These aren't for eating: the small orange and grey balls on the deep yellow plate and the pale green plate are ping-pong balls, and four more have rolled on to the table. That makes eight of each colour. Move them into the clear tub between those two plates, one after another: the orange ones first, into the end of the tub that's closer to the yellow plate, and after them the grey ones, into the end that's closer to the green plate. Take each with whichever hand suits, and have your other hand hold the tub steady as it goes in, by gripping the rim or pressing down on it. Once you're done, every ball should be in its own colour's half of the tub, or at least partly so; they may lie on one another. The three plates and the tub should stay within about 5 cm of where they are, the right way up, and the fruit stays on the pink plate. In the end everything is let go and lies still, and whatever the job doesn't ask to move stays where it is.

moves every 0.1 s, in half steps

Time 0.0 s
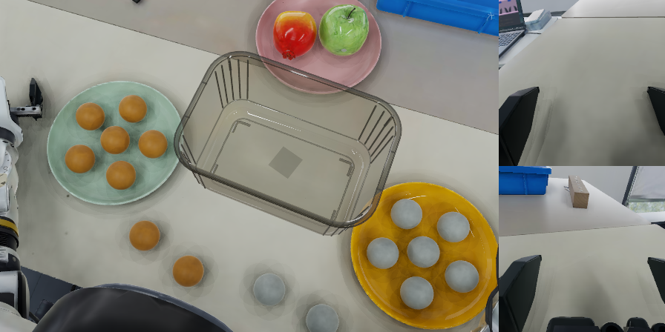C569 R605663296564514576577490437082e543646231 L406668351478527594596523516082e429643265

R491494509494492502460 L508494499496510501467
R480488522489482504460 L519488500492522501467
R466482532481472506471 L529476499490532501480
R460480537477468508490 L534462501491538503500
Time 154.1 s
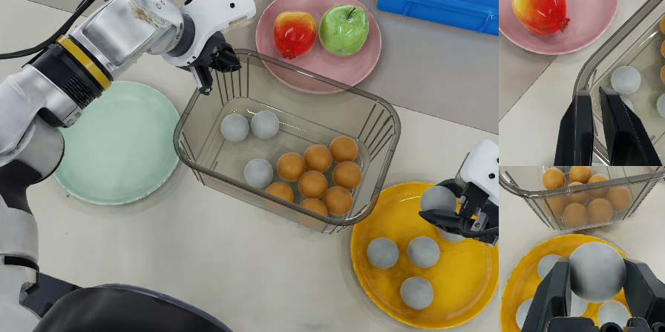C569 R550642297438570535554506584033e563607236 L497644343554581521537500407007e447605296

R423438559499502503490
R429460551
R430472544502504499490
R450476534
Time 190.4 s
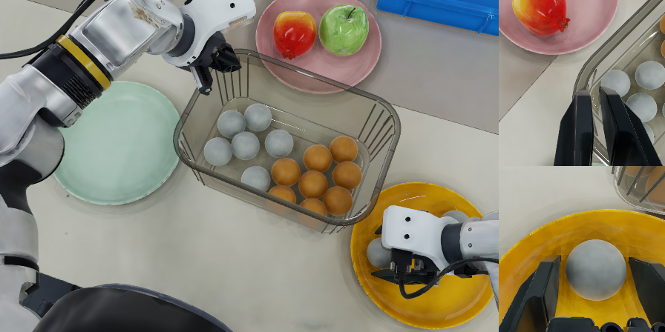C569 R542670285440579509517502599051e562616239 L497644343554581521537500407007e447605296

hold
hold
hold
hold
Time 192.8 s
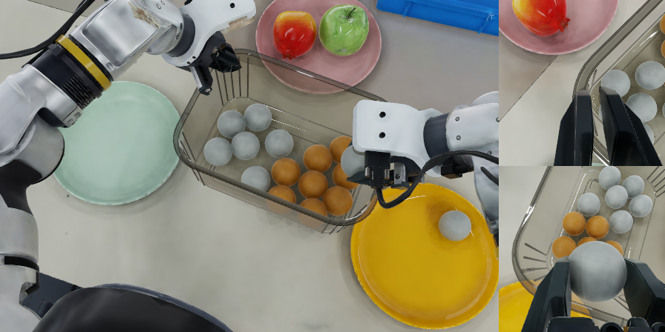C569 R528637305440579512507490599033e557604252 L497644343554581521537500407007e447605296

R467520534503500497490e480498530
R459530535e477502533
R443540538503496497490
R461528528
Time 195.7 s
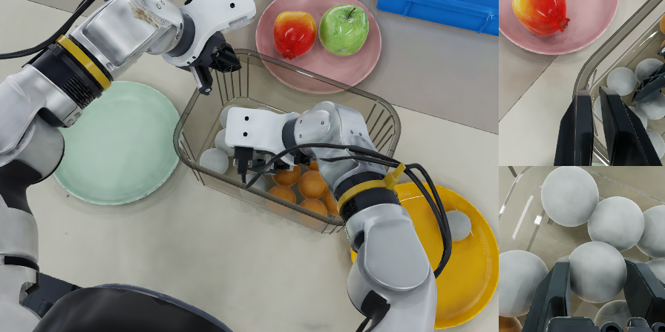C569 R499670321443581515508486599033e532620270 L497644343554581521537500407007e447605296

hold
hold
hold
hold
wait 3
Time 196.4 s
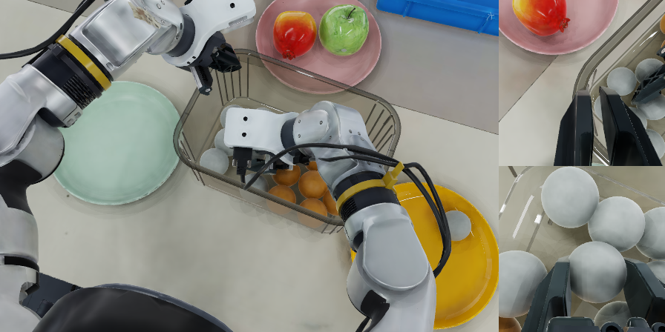C569 R499670321444581515507486599033e532620270 L497644343554581521537500407007e447605296

R500500500500500500519
R500500500500500500519
R500500500500500500513
hold
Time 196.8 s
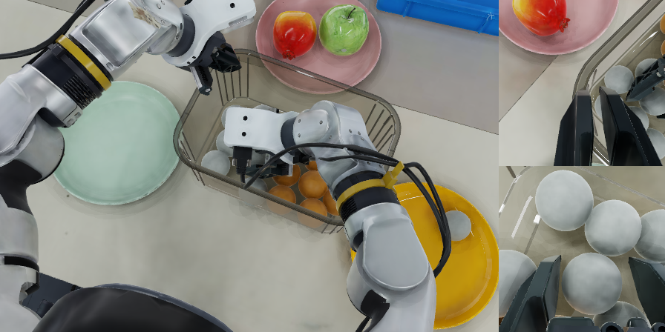C569 R499670321444581516507486599051e532620270 L497644343554581521537500407007e447605296

hold
hold
hold
R509476497
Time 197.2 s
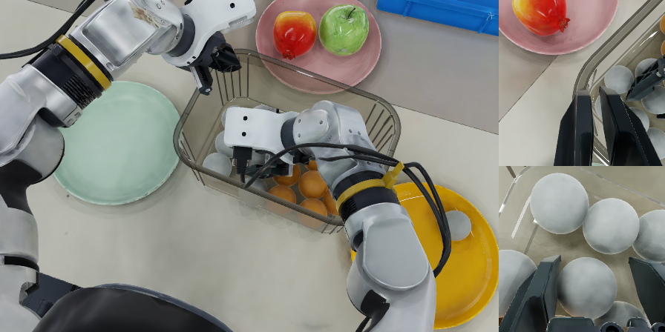C569 R499670321444581516507485599051e533619270 L497644343554581521537500407007e447605296

R518450496499502498500
R522438497501512497500
R516438499502524499500
R522438501504534501500
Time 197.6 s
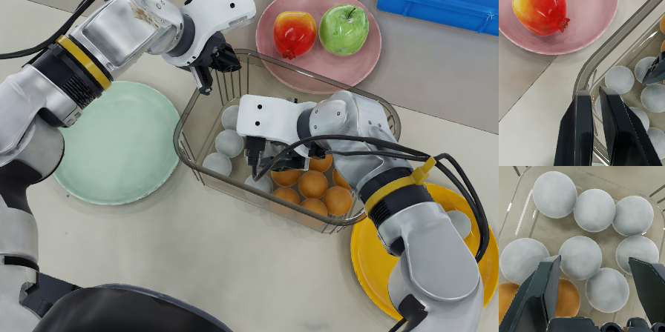C569 R505660321449583522515484597051e541613267 L497644343554581521537500407007e447605296

R526434502504542499500
R534438501506546498500
R542442499506548498500
R545446496507546502500
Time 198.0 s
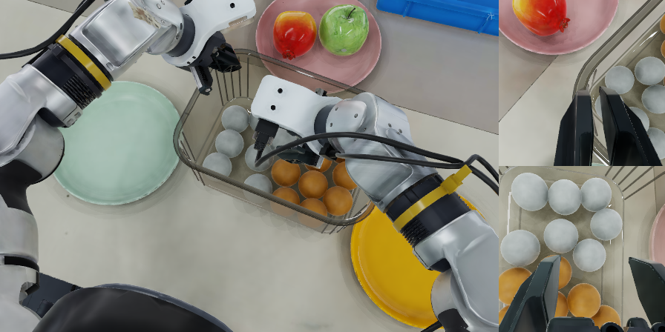C569 R512651321460583538540479589051e548607263 L497644343554581521537500407007e447605296

R549446494507546502500
R554448492509546501500
R560448491509546501500
R563452487509544503500
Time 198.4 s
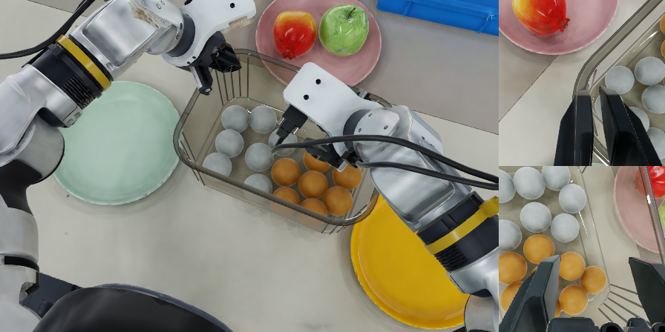C569 R523643319473582551563475574051e553604258 L497644343554581521537500407007e447605296

R569454485510546505500
R547470489508532504500
R546474487508528504500e516510478
R558472485508532504500e518512471
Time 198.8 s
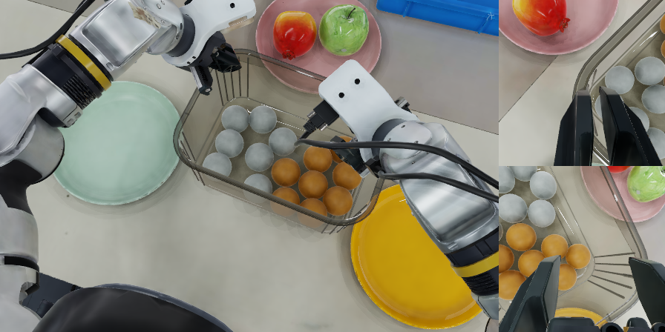C569 R532639317483579559577473558051e557603253 L497644343554581521537500407007e447605296

R559474487508530504500
R558472485509530503500
R566476482510534505500
R558480483508530506500
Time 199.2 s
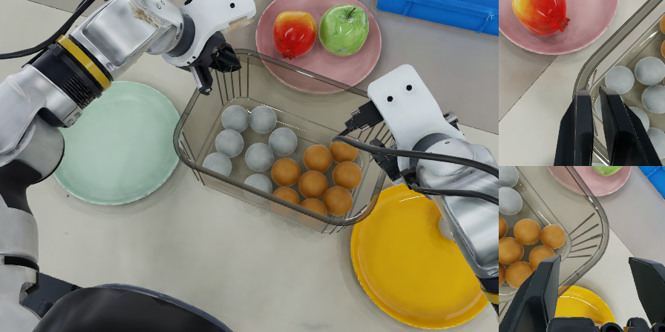C569 R543635314494577564587472541051e560605247 L497644343554581521537500407007e447605296

R558488483511532507500
R567498480511536507500
R554498484508528506500
R546504487511528507500
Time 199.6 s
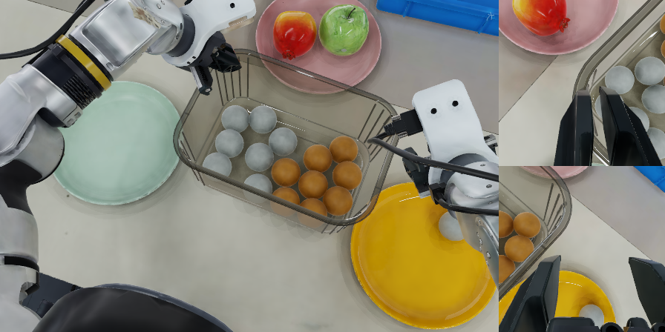C569 R553636310504574567593473524051e562607241 L497644343554581521537500407007e447605296

R553518482511536509500
R559536474511544509500
R553534476516546509500
R542538475516544509500
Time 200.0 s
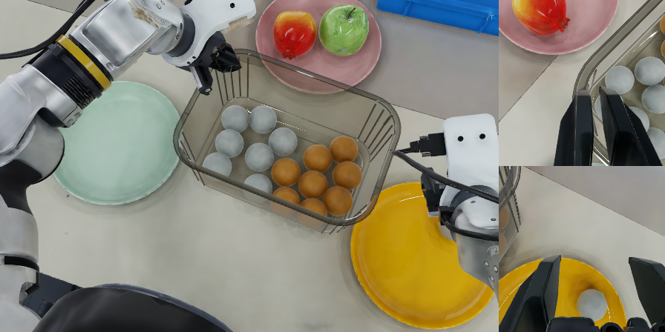C569 R561646305517572567597478499051e563613235 L497644343554581521537500407007e447605296

R539538470514546510500e503524457
R524516484513530506500e501510472
R517514482510528505500
R513522477506528504500
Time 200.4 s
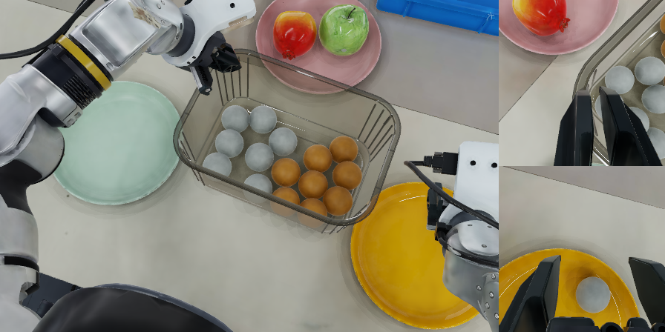C569 R565652301527570566596482479051e563616229 L497644343554581521537500407007e447605296

R511528471504528507500
R509510484506518504500
R508506487505516503500
R506506485503516503500
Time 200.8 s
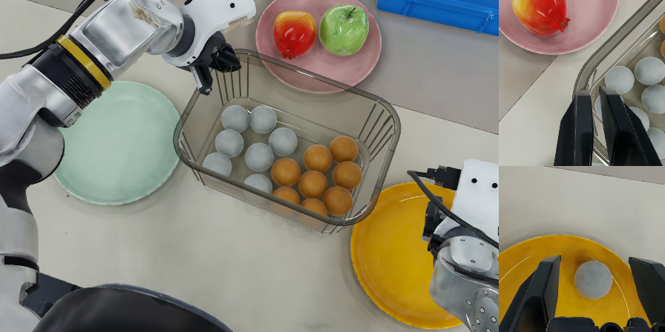C569 R566656297533570563594485468051e563619227 L497644343554581521537500407007e447605296

R505510484503516503500
R506508485503514503500
R506506485503512503500e494522489
R506506485503512503500e492522490
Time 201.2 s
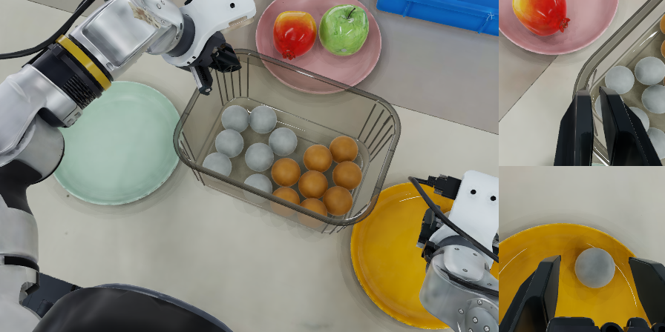C569 R566659295535571561591489461051e562622225 L497644343554581521537500407007e447605296

R508502487503512501500
R511500490501510497500
R508498493501508497500
R504498494
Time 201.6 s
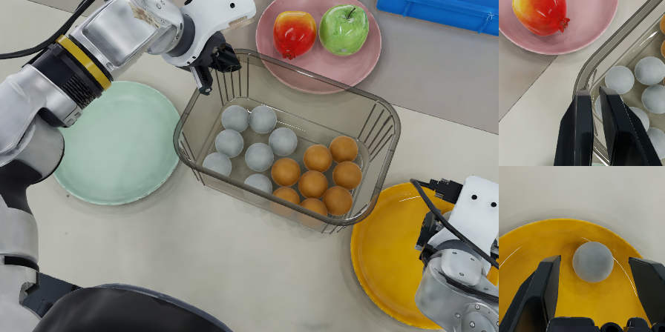C569 R566659294538570560589489457051e561624224 L497644343554581521537500407007e447605296

R504498494
R505498496
R505500496
R505498496
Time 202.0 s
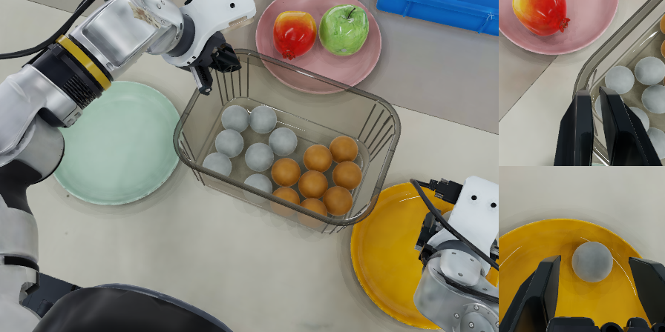C569 R566659294539570560589488456051e561624224 L497644343554581521537500407007e447605296

R505498496
hold
hold
hold
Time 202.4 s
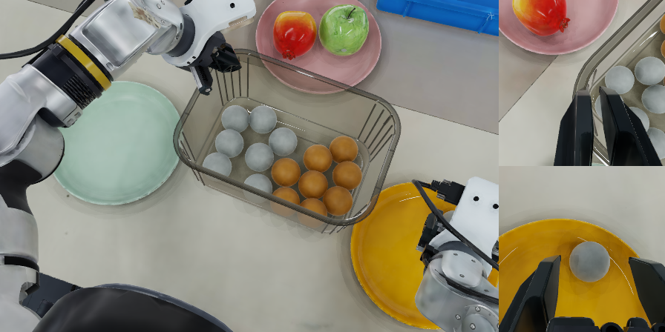C569 R567659293539570560589488456051e561624224 L497644343554581521537500407007e447605296

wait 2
R504518505503506501500
R507532508503510501500
R510538511504514501500
R510528505501510497500
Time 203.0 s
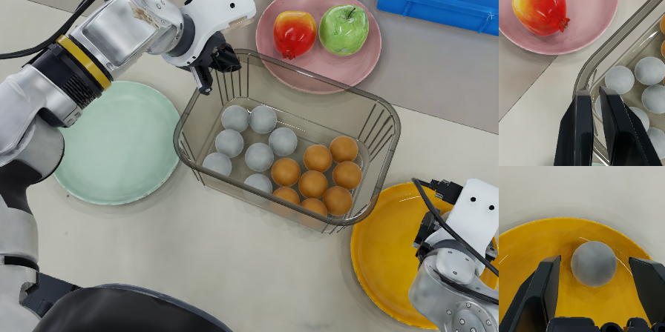C569 R567663295541569559587491451051e560627225 L497644343554581521537500407007e447605296

R508522506501512497500
R508522504500512500500
R506520506500512500500
R506516506500512500500
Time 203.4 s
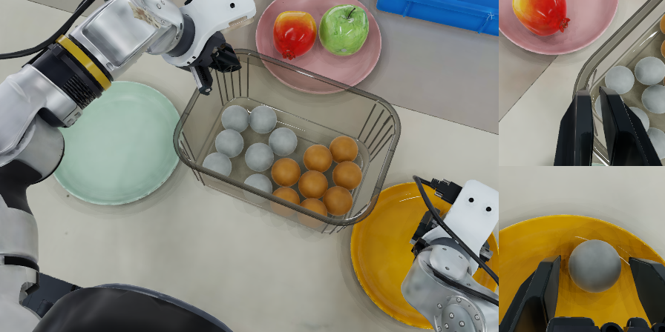C569 R569667295545570556583491445051e558630226 L497644343554581521537500407007e447605296

R504516507500510500500
R504518505500510500500
R504514505502508499500
R501506504
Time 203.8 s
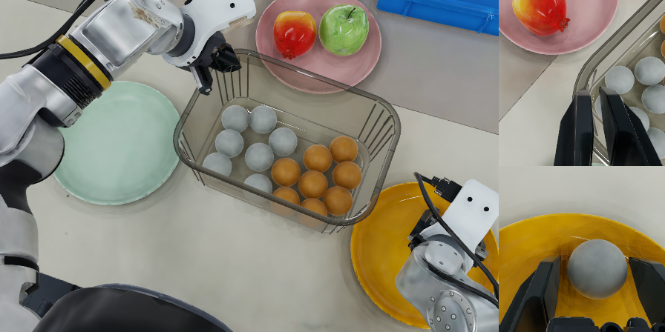C569 R569669296548570554579492440051e557633228 L497644343554581521537500407007e447605296

hold
hold
R497502503
hold
hold
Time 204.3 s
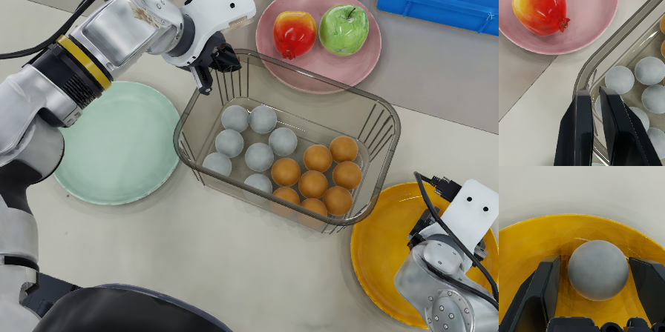C569 R569669296548569554579492439051e557633228 L497644343554581521537500407007e447605296

hold
hold
hold
R500500500500500500472
